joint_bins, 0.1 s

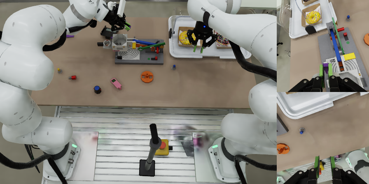R joints -18 -12 35 -120 12 96 32, 406 -243 200, -27 0 -96, -29 -95 8, 27. L joints -1 3 -16 -117 -53 130 120, 555 97 181, 5 -67 -74, -97 14 -19, 13. Camera -208 25 1051, 42 1 -91, 2 -100 0

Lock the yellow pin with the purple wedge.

128 128 128 128 128 128 128 81 128 128 128 128 124 126 128 0
